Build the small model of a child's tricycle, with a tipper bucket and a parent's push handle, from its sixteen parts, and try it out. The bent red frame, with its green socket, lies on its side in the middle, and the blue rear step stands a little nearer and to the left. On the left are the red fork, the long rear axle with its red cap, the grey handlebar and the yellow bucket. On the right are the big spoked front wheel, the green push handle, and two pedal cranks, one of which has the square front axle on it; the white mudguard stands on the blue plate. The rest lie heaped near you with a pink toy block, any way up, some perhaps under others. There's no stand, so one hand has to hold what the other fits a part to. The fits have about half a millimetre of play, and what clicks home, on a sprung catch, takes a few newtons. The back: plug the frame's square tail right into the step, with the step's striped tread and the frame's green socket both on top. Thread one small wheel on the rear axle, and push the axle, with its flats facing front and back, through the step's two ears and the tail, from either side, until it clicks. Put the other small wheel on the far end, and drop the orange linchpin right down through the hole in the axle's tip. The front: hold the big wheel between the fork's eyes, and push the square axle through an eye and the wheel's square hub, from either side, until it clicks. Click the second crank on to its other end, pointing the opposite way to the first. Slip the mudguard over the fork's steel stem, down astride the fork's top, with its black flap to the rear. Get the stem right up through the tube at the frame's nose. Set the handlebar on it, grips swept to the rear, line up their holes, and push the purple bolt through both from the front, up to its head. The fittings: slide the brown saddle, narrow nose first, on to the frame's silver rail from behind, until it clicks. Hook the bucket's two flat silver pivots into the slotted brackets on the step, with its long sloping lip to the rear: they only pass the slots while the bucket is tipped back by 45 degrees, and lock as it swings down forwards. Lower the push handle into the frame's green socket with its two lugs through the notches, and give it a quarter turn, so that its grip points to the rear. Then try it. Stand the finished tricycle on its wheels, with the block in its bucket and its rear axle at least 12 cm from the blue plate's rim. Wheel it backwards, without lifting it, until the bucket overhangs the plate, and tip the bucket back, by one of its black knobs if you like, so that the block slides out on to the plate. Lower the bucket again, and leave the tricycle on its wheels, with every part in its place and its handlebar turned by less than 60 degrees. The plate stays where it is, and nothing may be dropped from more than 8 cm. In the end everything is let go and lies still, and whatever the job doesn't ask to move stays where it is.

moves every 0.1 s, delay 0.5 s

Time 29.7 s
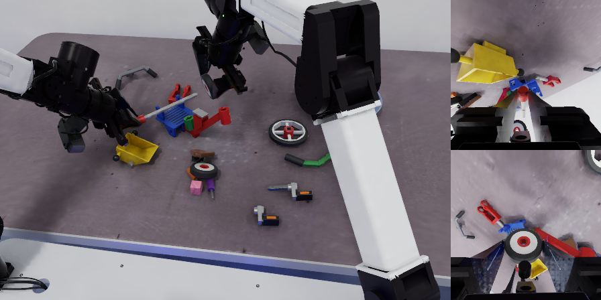C541 R488609426469592524545537419055 L452622415548571552454470584016

R492504503
R491504503
R491503503501499503490
R493501502
R494499501
